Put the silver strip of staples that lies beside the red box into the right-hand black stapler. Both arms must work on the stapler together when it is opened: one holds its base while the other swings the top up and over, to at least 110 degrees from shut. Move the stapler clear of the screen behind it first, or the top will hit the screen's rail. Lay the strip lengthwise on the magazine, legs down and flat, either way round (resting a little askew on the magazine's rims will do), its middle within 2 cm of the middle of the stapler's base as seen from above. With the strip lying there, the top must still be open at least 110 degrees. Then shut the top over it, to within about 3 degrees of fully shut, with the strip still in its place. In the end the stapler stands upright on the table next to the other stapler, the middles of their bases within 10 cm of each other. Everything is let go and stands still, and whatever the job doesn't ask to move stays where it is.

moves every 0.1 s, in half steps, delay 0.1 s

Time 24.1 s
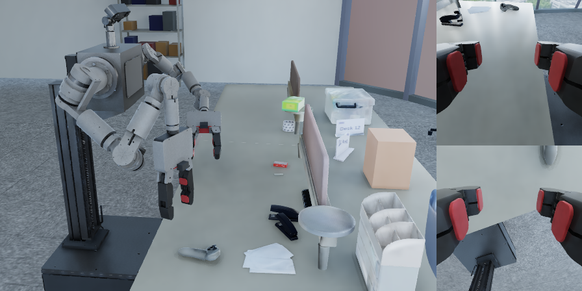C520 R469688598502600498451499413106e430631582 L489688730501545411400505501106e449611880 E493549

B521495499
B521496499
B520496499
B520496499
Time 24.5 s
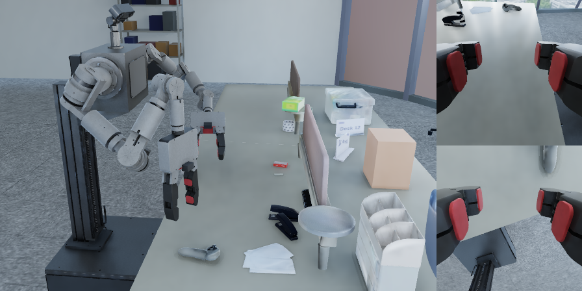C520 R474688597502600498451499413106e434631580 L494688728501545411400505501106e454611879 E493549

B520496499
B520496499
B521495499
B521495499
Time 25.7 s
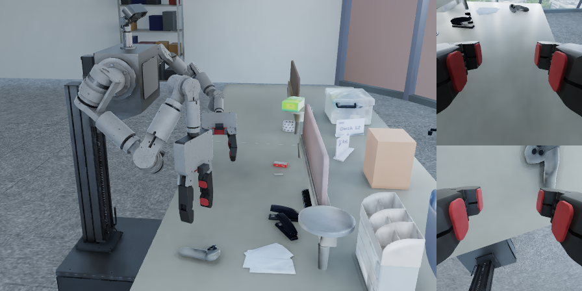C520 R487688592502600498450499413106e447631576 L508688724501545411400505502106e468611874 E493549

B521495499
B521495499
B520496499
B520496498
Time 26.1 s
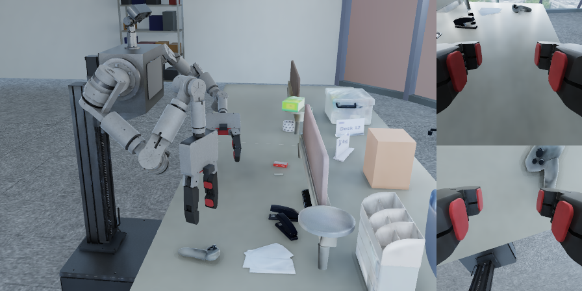C520 R492688591502600498450499413106e452631575 L512688722501545411400505502106e473611873 E493549

B520496499
B520496499
B521496499
B521495499
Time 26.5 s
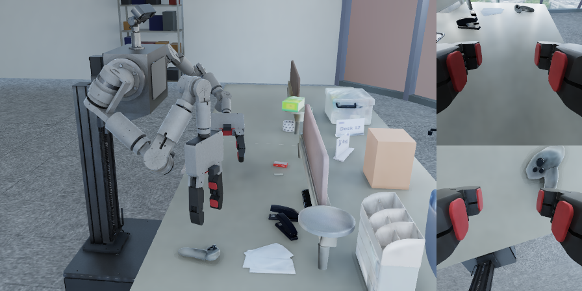C520 R497688589502600498450499413106e457631573 L518688721500545411400505502106e479611871 E493549

B521495499
B521495499
B520496498
B520496498
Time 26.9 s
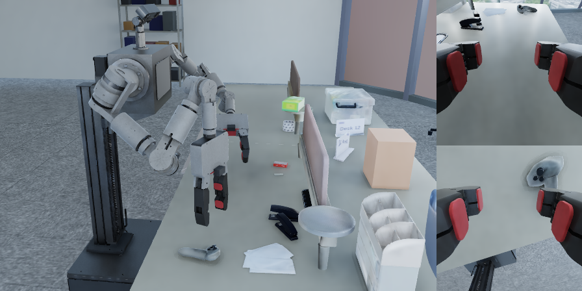C520 R501688588502600498450499413106e461631572 L522688719500545411400505502106e484611870 E493549

B520496499
B520496499
B521496499
B521496499
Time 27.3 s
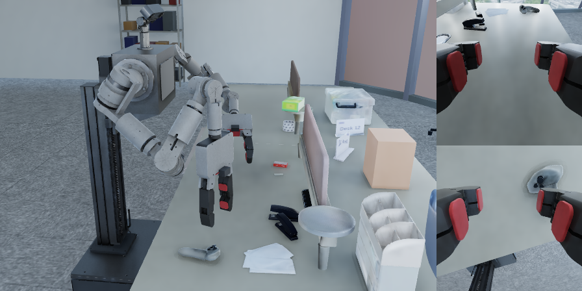C520 R506688586502600498450499414106e466631570 L527688718500545411400505503106e489611868 E493549

B521495499
B521495499
B520495498
B520496498
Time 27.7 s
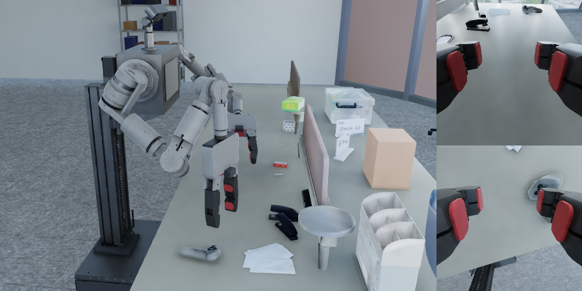C520 R510688585502600498450499414106e470631569 L532688716500545411400505503106e494611867 E493549

B520496499
B520496499
B521496499
B521496499
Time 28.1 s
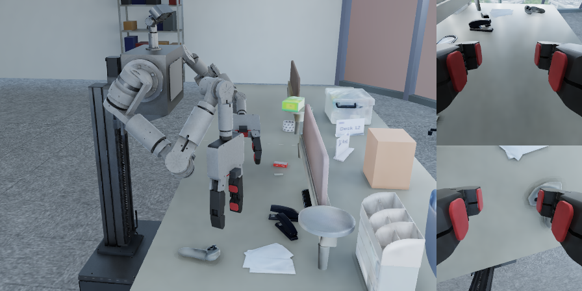C520 R514688583502600498449499414106e474631567 L536688715500545411400505503106e499611865 E493549

B521496499
B521496498
B520495499
B520495499
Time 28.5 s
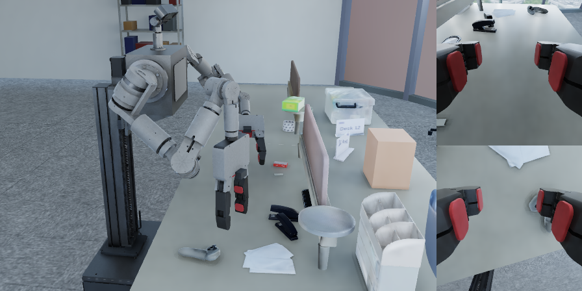C520 R519688582502600498449499414106e479631566 L541688713500545411400505503106e504611864 E493549

B520495499
B520496498
B521496498
B521496499
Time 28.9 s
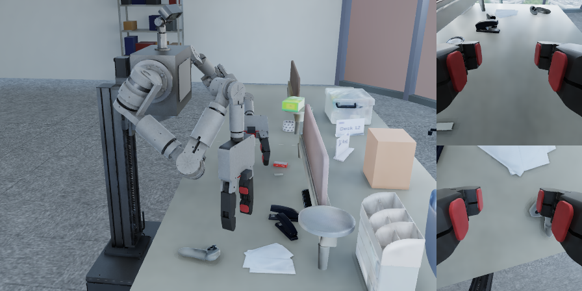C520 R524688580502600498449499414106e484631564 L546688711499545411400505503106e509611862 E493549

B521496499
B521496499
B520496499
B520496499
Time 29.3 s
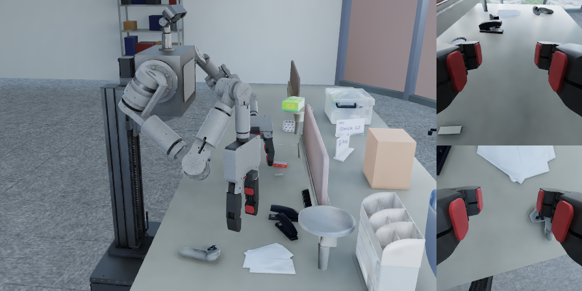C520 R528688578502600498449499414106e488631563 L551688710499545411400505503106e514611861 E493549

B520495499
B520495498
B521495499
B521496499
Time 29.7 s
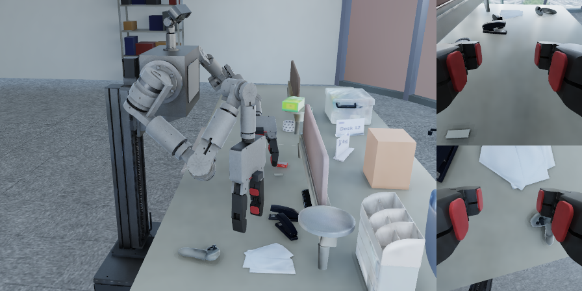C520 R532688577502600498449499414106e492631561 L555688708499545411400505504106e518611859 E493549

B516497499
B511497499
B506498499
hold
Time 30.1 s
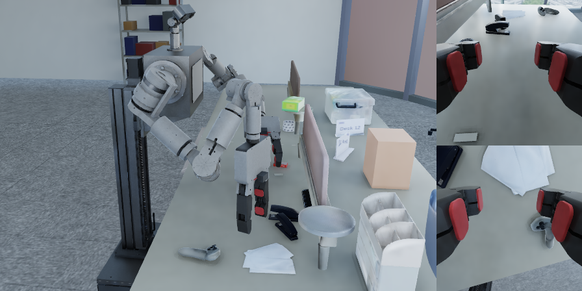C520 R535688576502600498449499414106e495631560 L558688707499545411400505504106e522611858 E493549

hold
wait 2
R518498514499506496500
R537496530496514493500
R558496547493522489500
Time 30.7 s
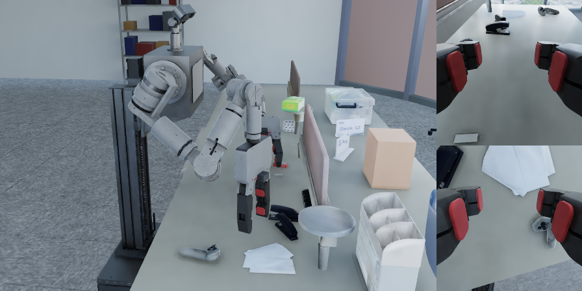C520 R538688578504600496444499417106e497630563 L558688707499545411400505504106e522611858 E493549

R573496559490528486500e539474531
R584494569488532487500e548466541
R587494570486534487500
R580494568486534485500
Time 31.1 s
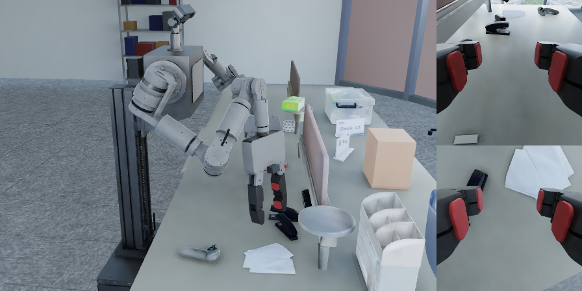C520 R555687591512598485426499433106e506626574 L559688706499545411400505504106e523611858 E493549

R568494561484534488500
R552496550487530491500
R542496541490524492500
R531498531492518494500
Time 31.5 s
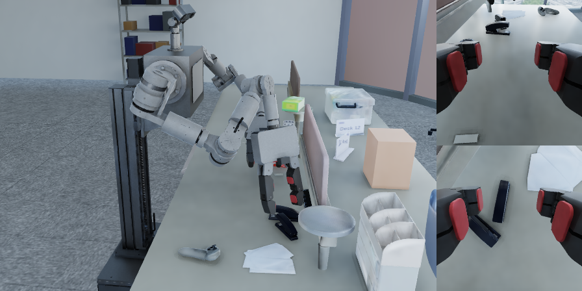C520 R568687604514595472412499453106e514621591 L559688707499545411400505504106e522611858 E493549

R523498525493514496500
R510498514496508499500
R503498503
hold
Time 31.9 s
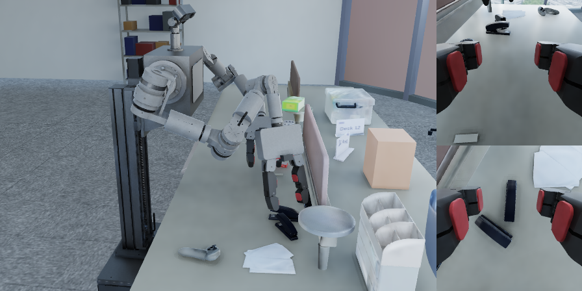C520 R570687606514594468410499457106e516619597 L559688707499545411400505504106e522611858 E493549

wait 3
R495520505507502502500
R490542511511504503500
R493546504507502504500
R498540499505502503500
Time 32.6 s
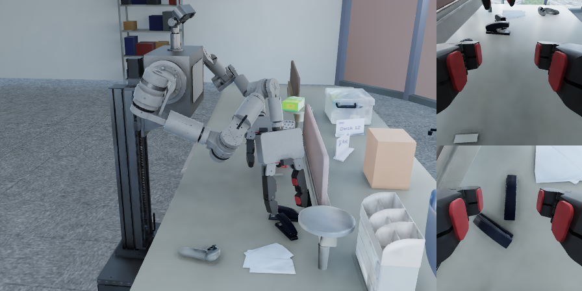C520 R569694607511596473409499459106e515621595 L559688707499545411400505504106e522611858 E493549

R499522498
R499506498
hold
hold
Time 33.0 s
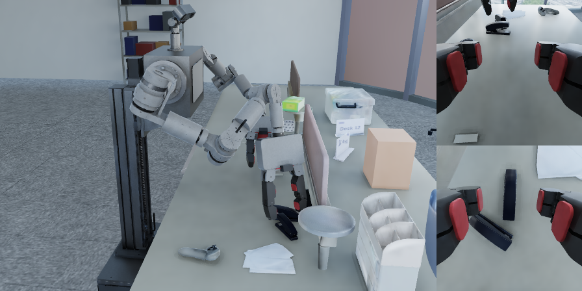C520 R569697606511596474409500459101e513624594 L559688707499545411400505504106e522611858 E493549

hold
R503516497499498498495
R506534492498498499495
R505544488498500501495
R507544488500500500495
R503536489500500500495
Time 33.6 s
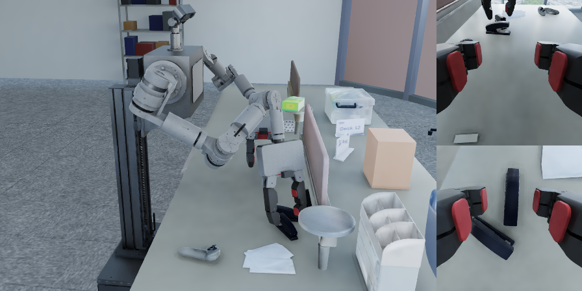C520 R570705605512596474409500459095e511626592 L559688707499545411400505504106e522611858 E493549

R502528493500500500495
R503516497500500500495
R501504498500500500495
R499498498500500500495
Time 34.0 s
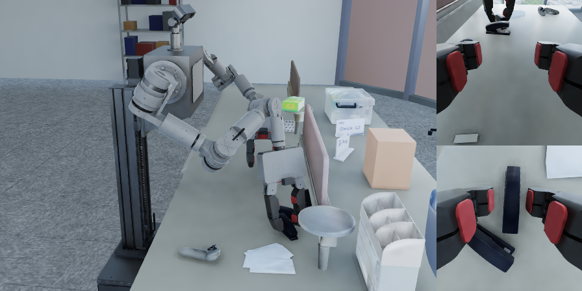C520 R571709604511596474409500459067e510628591 L559688707499545411400505504106e522611858 E493549

R500498500500500500495
R500500500500500500495
R500500500500500500495
R500498500500498500495
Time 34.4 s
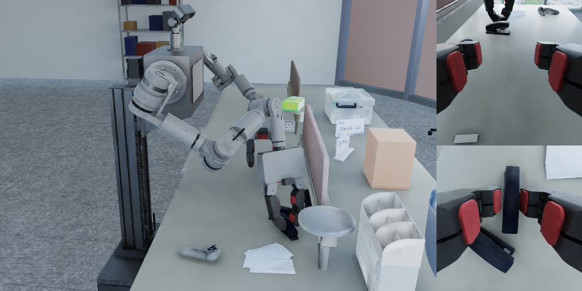C520 R571709604511596474409500459051e510628591 L559688707499545411400505504106e522611858 E493549

R500498500500500500495
R500500500500500500495
R500500500500500500495
R500498500500500500495
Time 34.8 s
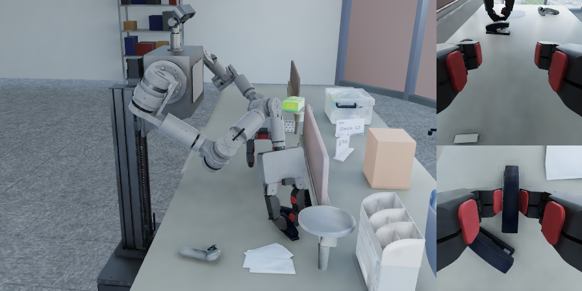C520 R571709603512596474409500459036e510628591 L559688707499545411400505504106e522611858 E493549

R500498500500500500495
R500500500500500500495
R500500500500500500495
R500498500500500500495
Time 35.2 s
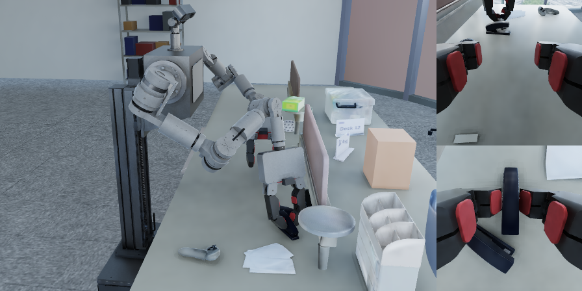C520 R571709603512596474409500459012e510628591 L559688707499545411400505504106e522611858 E493549

R500498500500500500496
hold
hold
hold
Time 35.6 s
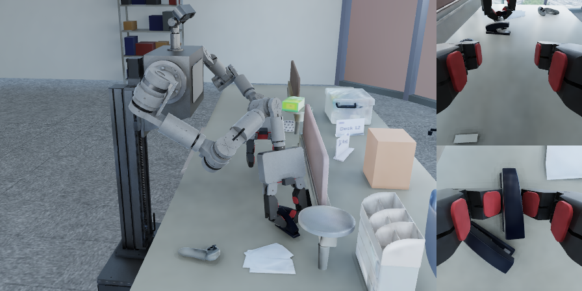C520 R571709603512596474409500459003e509629591 L559688707499545411400505504106e522611858 E493549

hold
R500500500500500500507
R478500502 L489502499498498501500
R457500503 L481504497
R437502504 L470510497496496499500
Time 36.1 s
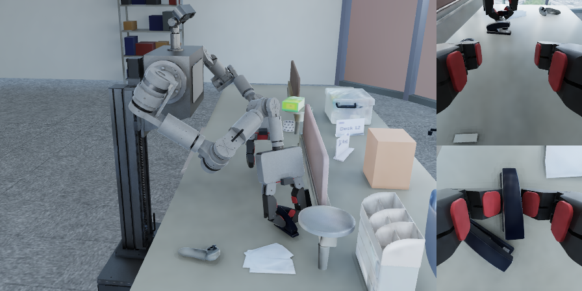C520 R565709605512596474409500458003e506632590 L556688706500544410400505502106e518614859 E493549

R421502508501500502500 L466510496494496500500e452542513
R416500511 L460514498494496502500e445546510
R417500513 L453516496494496500500
R417500515 L451514496494496500500
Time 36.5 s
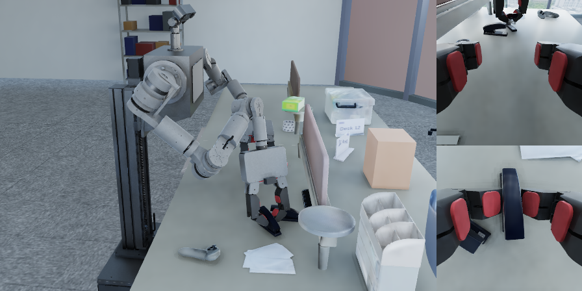C520 R550709607512596474409500459003e500639591 L549691706503540409400506499106e510620861 E493549

R418500519 L453514496494494502500
R423500528505504503500 L455514495494494502500
R428500541510506506500 L455514495494496502500
R447500557517512508500 L455514495492496500500e429538496
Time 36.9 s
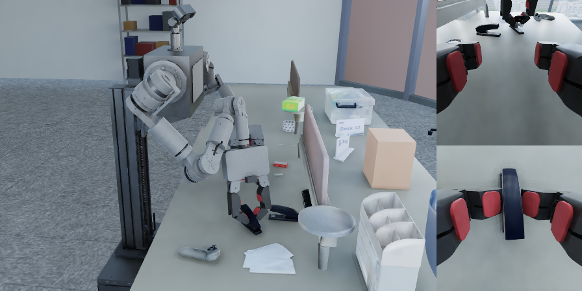C520 R532709614508597478407499462003e494644594 L538694704506535407400505495106e496628862 E493549

R463500574523518509500e502500516 L455514495492494500500e422540493
R478500582522520507500e510492514 L453514496494494500500
R487500584520518507500 L455512493494496500500
R487498584516514504500 L455512493494496500500
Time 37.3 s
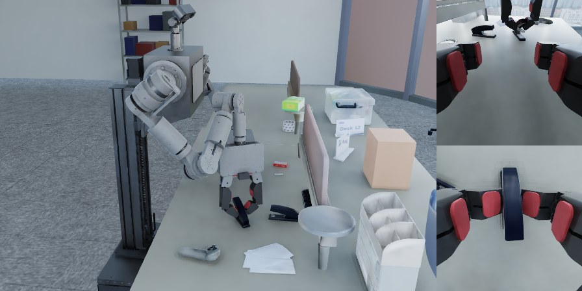C520 R527709628501600491403499474003e494645599 L530697703510531405401506492106e484634861 E493549

R484498583513514503500 L455512495494496500500
R483498585509512502500e511488526 L458512497494496502500
R480498584504508501500e517484525 L460510496494496502500
R479500580504504501500 L466508495494496500500e437514479
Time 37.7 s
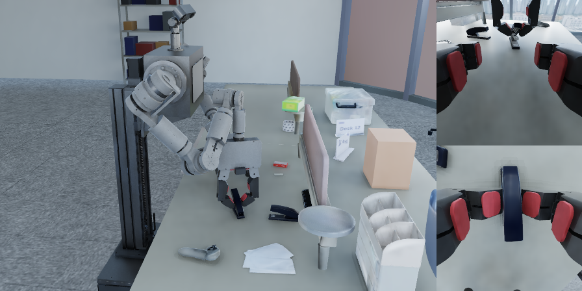C520 R523709648500600498401499483003e495644608 L521699702513526404401505488106e469638857 E493549

R479500578502504501500 L468508496496496499500e443512480
R480498567 L474506496496496499500
R484498558e516480521 L479504497
R488498542e523478502 L483504498
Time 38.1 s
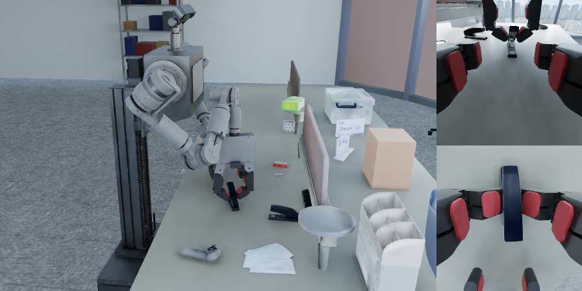C520 R520709661499600499401499485003e496642614 L516701701515523404401506486106e461640854 E493549

R492498531 L487504499498498501500
R495498514 L494500500
R497498505
Re507494494
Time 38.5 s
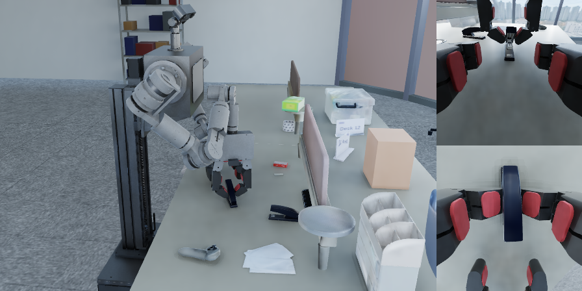C520 R519709665499600500401499485003e498639615 L514701701516523404401505485106e458640853 E493549

Re507494494
hold
hold
hold
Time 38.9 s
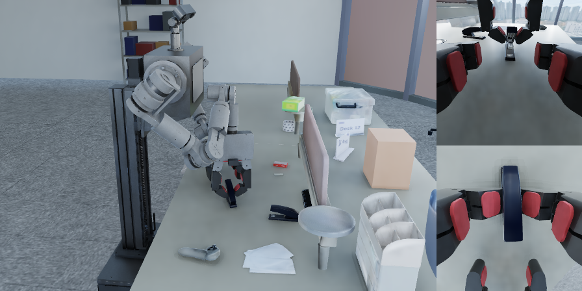C520 R519709664499600499401499485003e499639614 L514701701516523404401505485106e457642852 E493549

L500508477
R502500499504500499500 L501518456500496500500
R502500499e518490466 L506524434
R499498498504500501500e525482460 L509528421500494500500
L511522429
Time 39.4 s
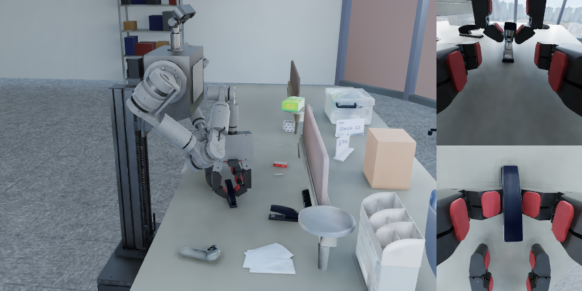C520 R519709665499600501401499484003e501638611 L515706688519522404402505482106e457647844 E493549

R498500499504500501500 L511516439
Re518486466 L509510454
R500498500504502501500e522480465 L508504469
L504502484
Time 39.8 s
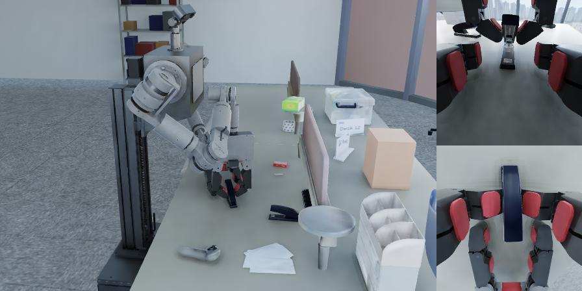C520 R519709664499600503401499485003e503637607 L516709678519522405402505481106e458653836 E493549

L503500495
hold
hold
hold
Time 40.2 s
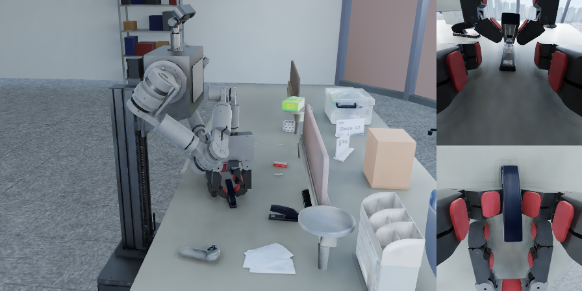C520 R519709664498600504401499485003e503636606 L516709678519522405402505481106e458654834 E493549

hold
hold
L501502502
L500506500
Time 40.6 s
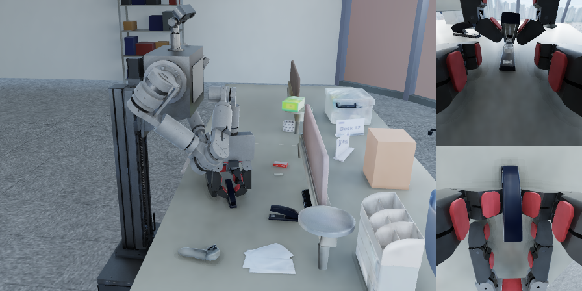C520 R519709664498600504401499485003e504636605 L516710678519523405402505481106e458654834 E493549

L498506501
L500506500
L500506500
hold
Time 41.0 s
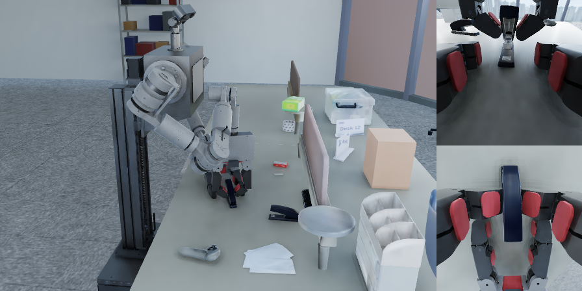C520 R519709664498600504401499485003e504636605 L516711678519523404402505482106e458654834 E493549

hold
L500502500
L500506500
L500500500
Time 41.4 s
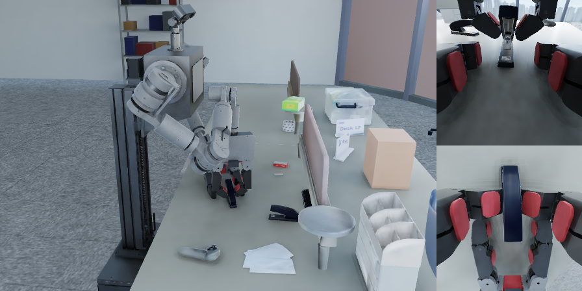C520 R519709664498600504401499485003e504636605 L516711677519522404402505482106e458654833 E493549

L500500500
hold
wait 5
L500496500500500500495
L500492500500500500495
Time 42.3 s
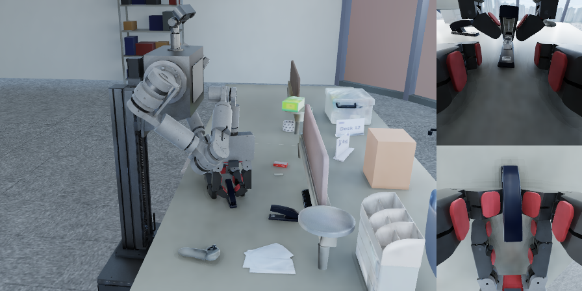C520 R519709664498600504401499485003e504636605 L516711677519522404402505481094e458654833 E493549

L500490500500500500495
L500490500500500500495
L500494500500500500495
L500498500500500500495
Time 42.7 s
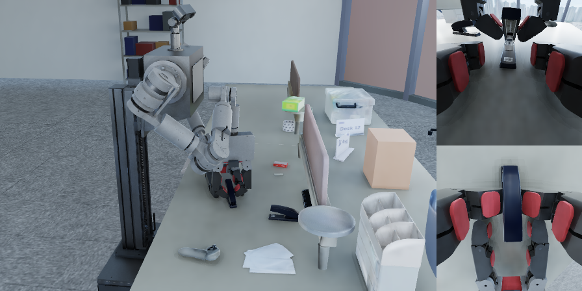C520 R519709664498600504401499485003e504636605 L517710678520523405402505481081e458654834 E493549

L500500500500500500495
L499498498500500500495
L500498500500500500495
L500500500500500500495
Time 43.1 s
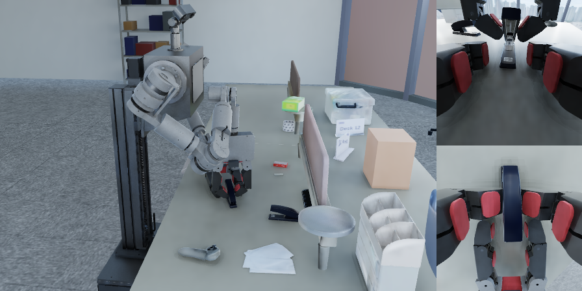C520 R519709664498600504401499485003e504636605 L516711678520523405402505481057e458654834 E493549

L500498500500500500495
L500498500500500500495
L501500496500500500495
L502500491500500500495
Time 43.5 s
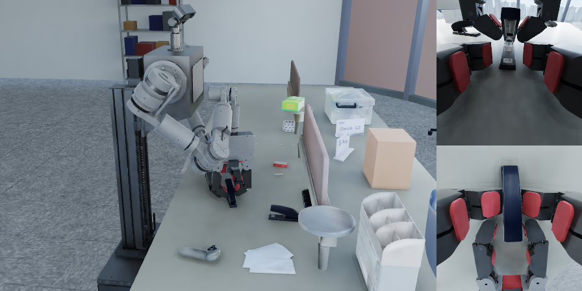C520 R519709665498600505401499485003e504636605 L516710677519523405402505481037e459654833 E493549

L502500491500500500495
L502500491500500500495
L502502491500500500495
L502502491500500500495
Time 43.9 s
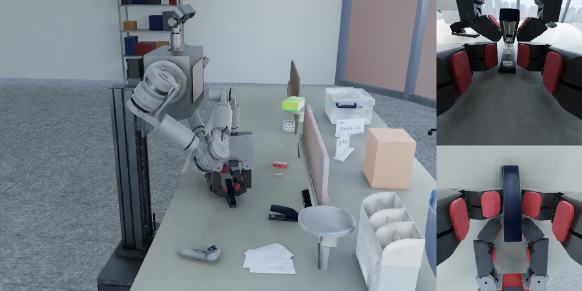C520 R519709665498600505401499486003e504636605 L517710676519522405402505481027e459655832 E493549

L502500491500500500495
L502500491500500500495
L501500496500500500495
L499498498500500500495
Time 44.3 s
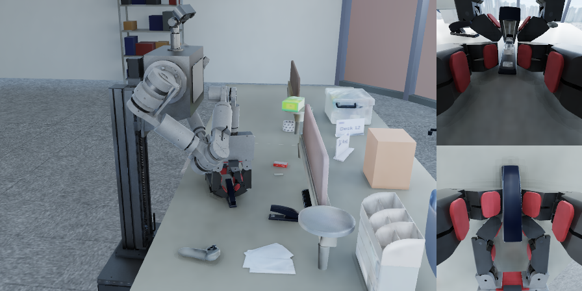C520 R519709665498600505401499486003e504636605 L517711674519522404402505481012e459656831 E493549

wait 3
L500500500500500500507
R499498498508500500500
R501494498515500502500
R501492496524500504500
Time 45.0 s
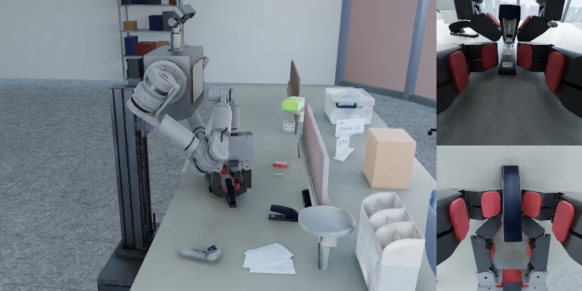C520 R519709665498599511401499485003e502638599 L517711674520522405402505481011e459656831 E493549

R501490496530500505500
R500490494530500505500
R500490492530500505500
R502490491533502506500
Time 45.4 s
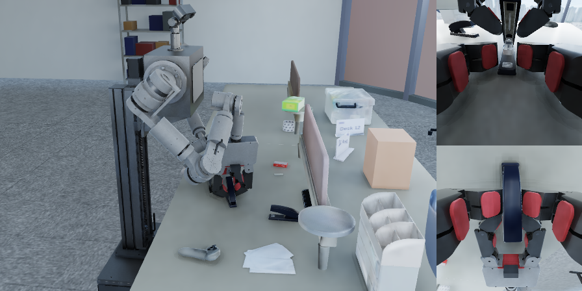C520 R519706665494594533401500484003e493643584 L517711674520522405402505481011e459656831 E493549

R500492492533502506500
R500492492530502505500
R502492491530500505500
R502492491533500506500
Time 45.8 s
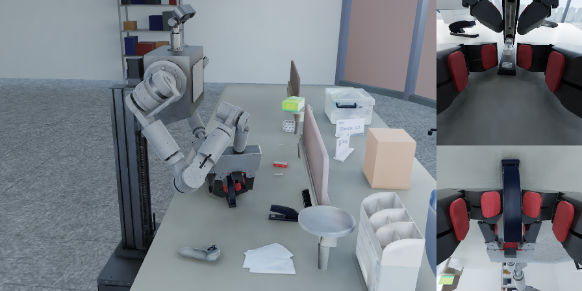C520 R519704663490581557401500483003e479647570 L517711674519522405402505481010e459656831 E493549

R502492491533502506500e442514474
R504492491533502506500e450512484
R502492491533500506500
R502492491530500505500
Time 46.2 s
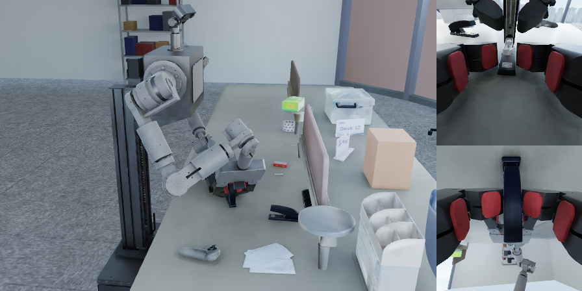C520 R519702661487565575401500483002e470649565 L517711674519522405402504481010e459656831 E493549

R503494489530502505500
R504494484530502505500
R505494480528502505500
R509500463516500504500
